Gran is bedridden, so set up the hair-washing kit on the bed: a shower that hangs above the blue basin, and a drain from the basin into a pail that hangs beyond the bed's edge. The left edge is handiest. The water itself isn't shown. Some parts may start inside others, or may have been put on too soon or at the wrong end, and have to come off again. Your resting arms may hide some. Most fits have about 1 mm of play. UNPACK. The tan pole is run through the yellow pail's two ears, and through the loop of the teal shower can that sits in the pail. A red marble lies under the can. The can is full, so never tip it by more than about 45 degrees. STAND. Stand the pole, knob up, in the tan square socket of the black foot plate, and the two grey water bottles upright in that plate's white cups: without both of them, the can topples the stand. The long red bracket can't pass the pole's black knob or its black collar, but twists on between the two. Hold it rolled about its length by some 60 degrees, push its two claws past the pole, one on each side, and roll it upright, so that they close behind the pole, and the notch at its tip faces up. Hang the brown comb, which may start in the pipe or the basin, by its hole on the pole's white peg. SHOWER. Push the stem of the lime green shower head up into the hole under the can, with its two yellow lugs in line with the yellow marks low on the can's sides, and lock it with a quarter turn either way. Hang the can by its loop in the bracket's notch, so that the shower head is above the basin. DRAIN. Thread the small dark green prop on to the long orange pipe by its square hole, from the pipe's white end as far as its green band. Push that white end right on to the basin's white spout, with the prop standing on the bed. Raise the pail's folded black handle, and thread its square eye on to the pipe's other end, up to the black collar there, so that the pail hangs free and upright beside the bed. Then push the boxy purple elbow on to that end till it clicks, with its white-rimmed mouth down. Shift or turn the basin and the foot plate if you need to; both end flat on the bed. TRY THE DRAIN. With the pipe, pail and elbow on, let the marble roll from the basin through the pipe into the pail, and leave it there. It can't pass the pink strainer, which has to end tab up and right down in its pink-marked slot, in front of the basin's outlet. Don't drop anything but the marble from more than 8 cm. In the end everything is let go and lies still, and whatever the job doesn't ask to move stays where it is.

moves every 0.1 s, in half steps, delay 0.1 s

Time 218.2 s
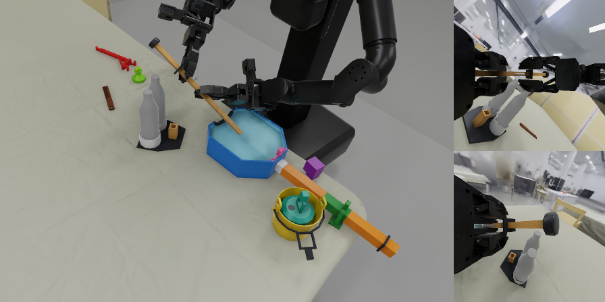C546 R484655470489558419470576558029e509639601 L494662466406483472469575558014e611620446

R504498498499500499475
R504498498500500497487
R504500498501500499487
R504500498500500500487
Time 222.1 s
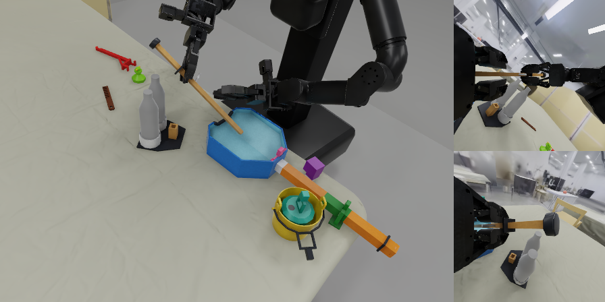C546 R485655469489558419470576558014e509639601 L510663471405484472470575560029e623617446

L491408475518510487500
L481412468519510485500
L479426461521512484500e547428476
L478446463523514481500e542434484
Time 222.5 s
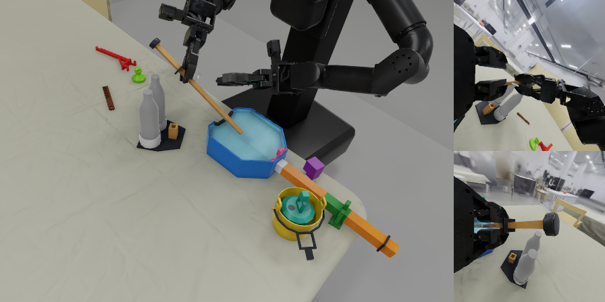C546 R485655469489558419470576558014e509639601 L509648468402500479485568572029e632604440

L477466457523512481500
L475476460525512482500
L476492458525514479500
L475502457525514479500
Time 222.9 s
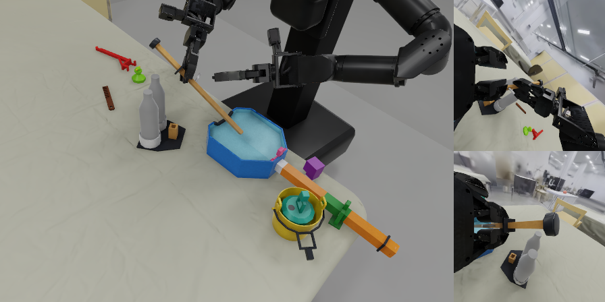C546 R485655469489558419470576558014e509639601 L505644462402519492503553585029e638593437

L476516453523512481500
L473524456523512481500
L475540457525512479500
L472546460525514479500
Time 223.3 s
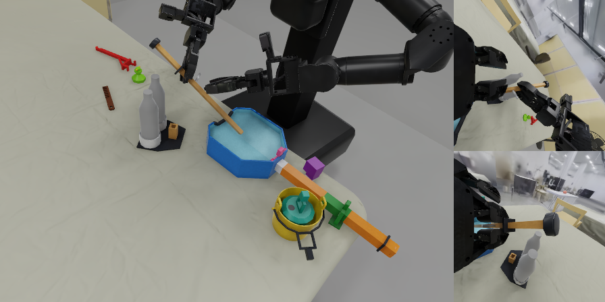C546 R485655469489558419470576558014e509639601 L500650455406535508520534592029e636590435

L483530471514508488500
L484532474510504493500
L485554481515508487500
L485552478514506488500
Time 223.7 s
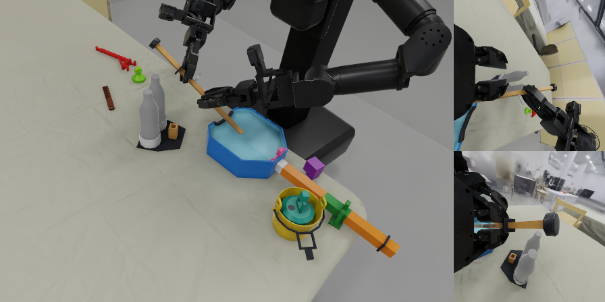C546 R485655469489558419470576558014e509639601 L497659450412542519530520593029e631592434

L487552479511506491500e469534504
L488562483511506491500
L490568485511504491500
L493546490507502493500
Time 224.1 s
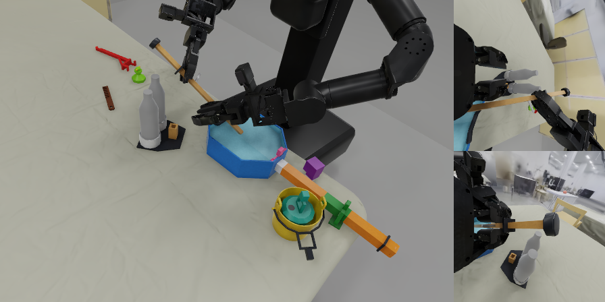C546 R485655469489558419470576558014e509639601 L494670446416547528536509593029e624598434

L494538492505502494500
L496538493507504496500
L497538494504502496500
L498532496503502497500
